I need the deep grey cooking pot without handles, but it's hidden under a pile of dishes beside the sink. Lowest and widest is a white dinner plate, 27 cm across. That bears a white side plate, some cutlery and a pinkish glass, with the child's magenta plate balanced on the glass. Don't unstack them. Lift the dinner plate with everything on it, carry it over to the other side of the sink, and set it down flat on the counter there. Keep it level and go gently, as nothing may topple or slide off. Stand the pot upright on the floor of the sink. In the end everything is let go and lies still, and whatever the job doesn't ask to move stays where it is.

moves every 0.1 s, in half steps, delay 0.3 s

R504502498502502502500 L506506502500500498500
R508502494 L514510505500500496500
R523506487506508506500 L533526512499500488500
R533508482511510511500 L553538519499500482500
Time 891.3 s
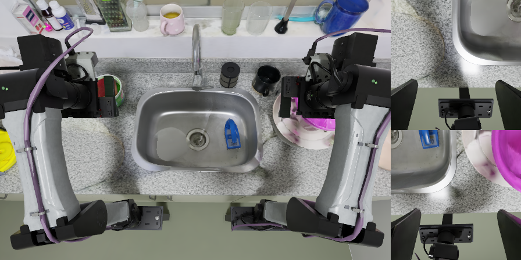C567 R568633318502589545600499498087 L430632318501587549600498501087

R539506476517512513500 L569546524501502478500
R537498476523510513500 L577544528503500474500
R533494480525506513500 L578536530507500472500
R533496484525504515500 L580532530510498470500
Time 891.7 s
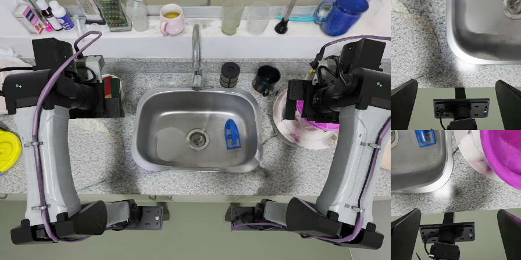C567 R575637315503590543599502489087 L435640320506590544600493501087

R531498488525502515500 L580532530510498470500
R531500488525502515500 L582532530510498470500
R529498490525500515500 L582532532510498470500
R529496490527500513500 L584532535510498470500
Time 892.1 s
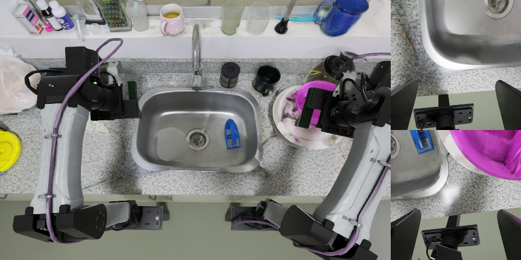C567 R582638311501587549598509481087 L444648323514590542599484501087

R529496490527500513500 L584530535510498470500
R529498490525500513500 L584532535510500470500
R528498492525500513500 L584534537508500470500
R530500494525498515500 L584538537506500470500
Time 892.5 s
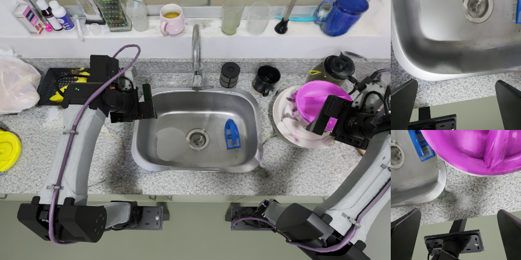C567 R590641307498583555595519475087 L454657327523588542596474501087

R532506496525498517495 L586540539506500470495
R534510498523498519495 L586544539504500470495
R534514500521498521494 L588542539504500470493
R534514502523498519500 L588538539506500470500
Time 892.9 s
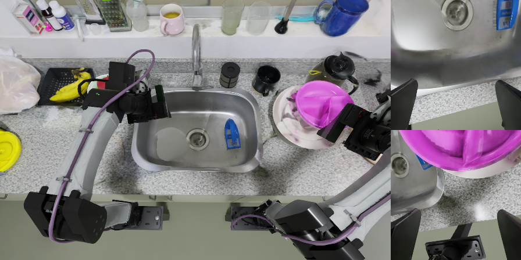C567 R598642303497577564591528470086 L466665331534583544593462500086

R534512502523500521495 L590536539506500470494
R534512502523500521500 L590534537505502472500
R536512504523500521494 L592532539505502472494
R536512504523500521500 L592530537503502472500
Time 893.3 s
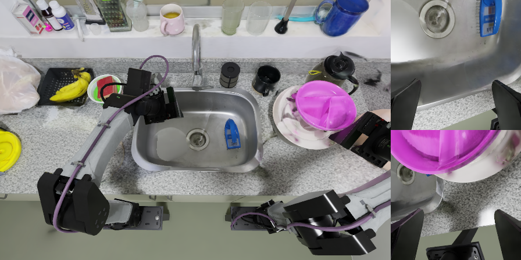C567 R605645301494573568588537469080 L476672335541580544589454501079

R536508508523500519494 L594526535503502472494
R538504510523502519500 L596524535503502472500
R539502512523502517495 L598518531505502472494
R539502514525502517500 L598516531505502472500
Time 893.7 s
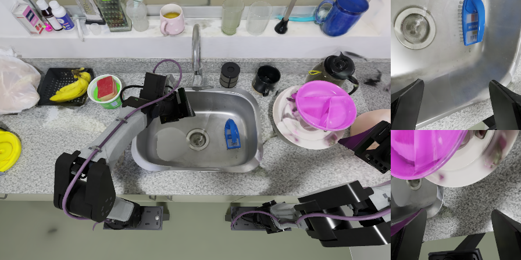C567 R614651300488567573581549468072 L489680341550575545583445500072

R539504516525502519494 L600508531505502474494
R541506518525502519500 L600504531503502474500
R541506522523504519494 L602494534505502474495
R539508524523504519500 L606478542507502472500
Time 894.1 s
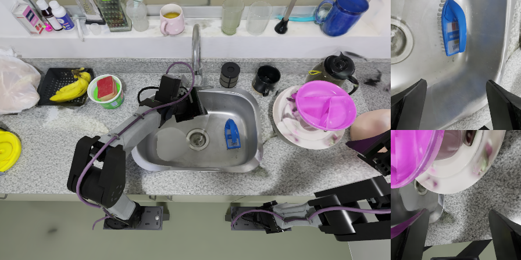C567 R620654300485562577576557469067 L501684344556570545578438499066

R537508528523504521495 L608466544511502473494
R536508530523506523500 L608466544509504472500
R536512532521506523495 L606468538509504474494
R532512532521508525500 L604470536507504476500
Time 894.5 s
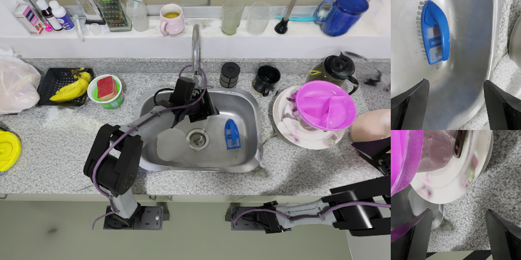C567 R627659302482556580571564471060 L514688347561565544573432499060

R532512536521508527494 L604468532507504476494
R530512538520508529500 L604466532507504476500
R528514542520508529494 L602466532507502476494
R524514543518506529500 L600468531507502478500
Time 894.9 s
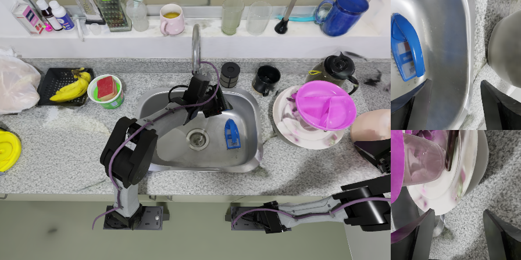C567 R633665305479551584564572473054 L528687352568559545567426496053

R522514545518506529495 L600468531507502480494
R519514549518506529500 L600468531507502480500
R513514551518504531500 L597470529507502482500
R511510549516504529500 L587474527507500482500
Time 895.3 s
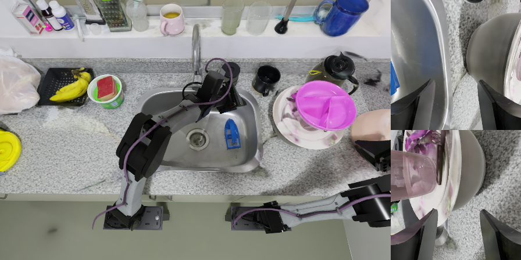C567 R639672309477544587554580474047 L544684357574551544559420493046

R510504541515504525500 L569478522507500486500
R506498536515502523500 L557482519505500488500
R504494532515502521500 L551482519505500490500
R502496528513502521500 L547484517505498490500
